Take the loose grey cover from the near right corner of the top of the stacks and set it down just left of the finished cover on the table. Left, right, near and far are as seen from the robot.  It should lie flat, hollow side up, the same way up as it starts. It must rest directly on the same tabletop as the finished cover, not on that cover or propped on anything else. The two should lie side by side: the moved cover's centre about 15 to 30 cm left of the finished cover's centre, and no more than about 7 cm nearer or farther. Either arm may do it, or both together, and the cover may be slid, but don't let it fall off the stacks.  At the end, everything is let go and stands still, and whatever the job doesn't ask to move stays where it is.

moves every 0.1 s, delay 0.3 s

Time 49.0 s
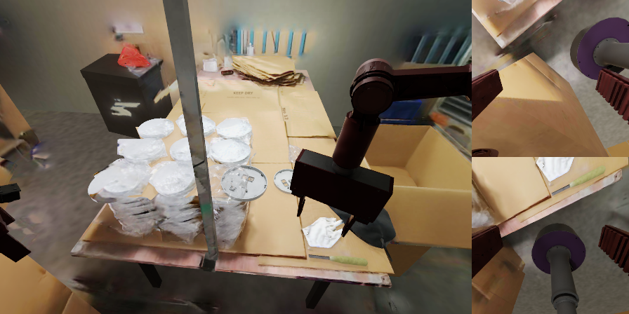C540 R547610322500600500586500450092e627505290 L402589299504600500578497437092e336573277 E500540

B517491521
B518491520
B518491520
B518491520
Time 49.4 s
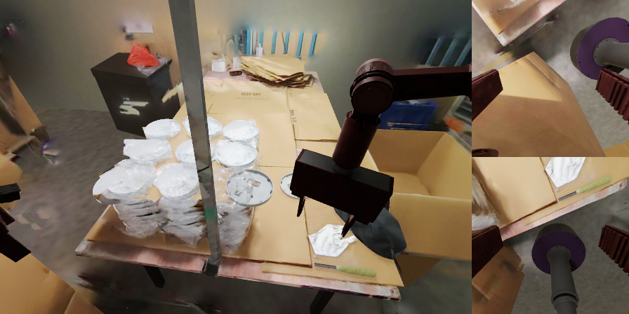C540 R548610330500600500586500449092e627505297 L402589307504600500577497436092e336573286 E500540

B518491520
B517491521
B517491520
B517491520
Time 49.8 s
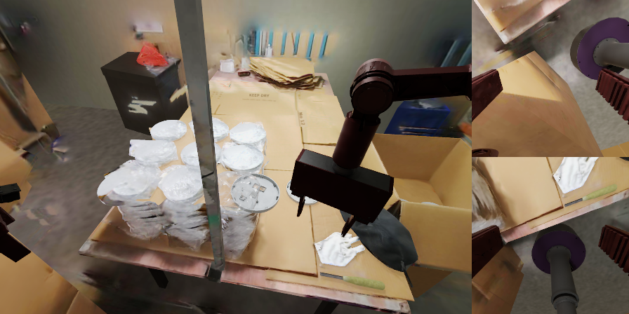C539 R548610325500600500586500449092e628505292 L402589303504600500577497436092e337573281 E500540

B517491520
B518491521
B518491521
B518491521
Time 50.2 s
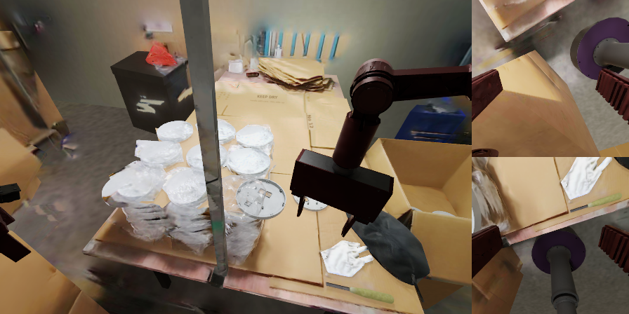C541 R550617322500600500587500450092e630512290 L404596297504600501578497438092e339581274 E500540

B518491520
B517491520
B517491520
B517491520
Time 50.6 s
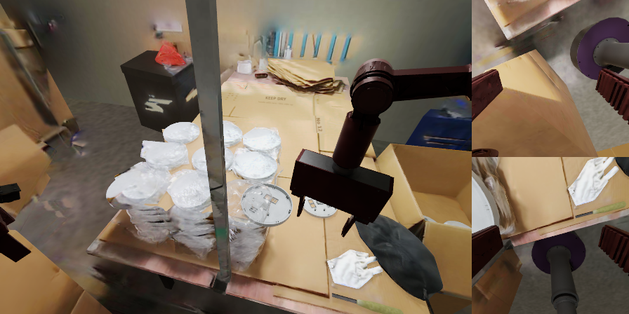C540 R547613325500600500586500449092e626508292 L401592302504600500577497436092e335576281 E500540

B517491521
B517491521
B517491520
B513493515
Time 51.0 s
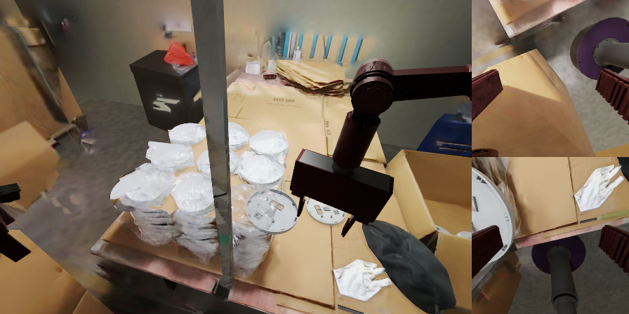C539 R549611324500600500586500449092e629506290 L403590302504600500577497436092e338574280 E500540

B508495509
B504497505
hold
hold
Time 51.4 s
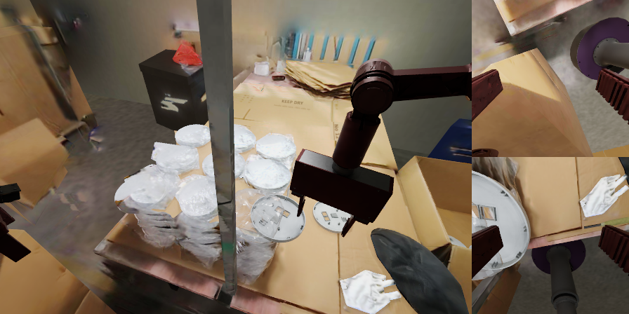C539 R546611325500600500586500449092e626506291 L400589303504600500577497436092e335574281 E500540

hold
hold
R495501498499503500460
R489502497499507499460
R491502498500505499460
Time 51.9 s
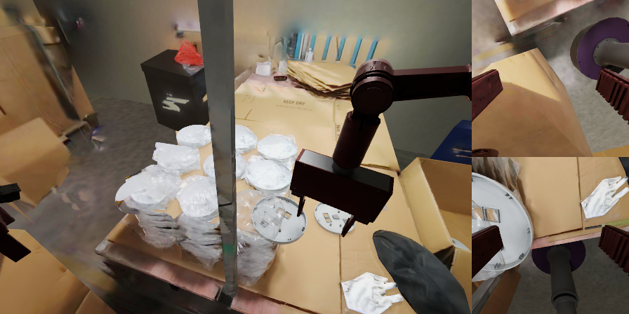C539 R546611325500600500586500448092e625506291 L400589303504600500577497436092e335574281 E500540

R491503497500504500470
R489505496500507500486
R493504498500504500495
R494504498500504500500
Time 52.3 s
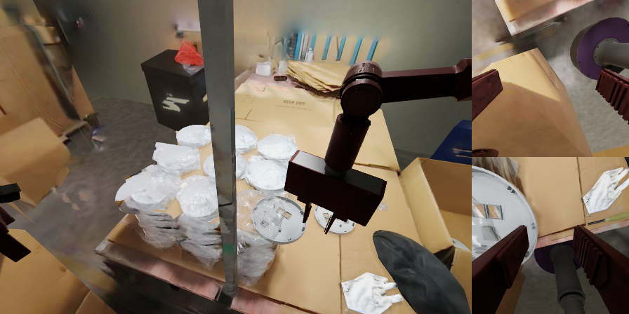C539 R543611324501600500582499442037e622505293 L400589303504600500577497436092e335574281 E500540

R491506497500507500500
R491507497500507500500
R492508497500508500500
R494509498500508500500
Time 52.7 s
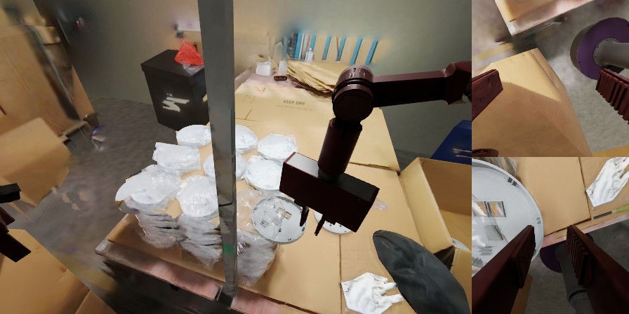C539 R540613323500600500576500435029e619505294 L400589303504600500577497436092e335574281 E500540

R495509499500507500500
R497510499500504500500
R500510500
R501506500
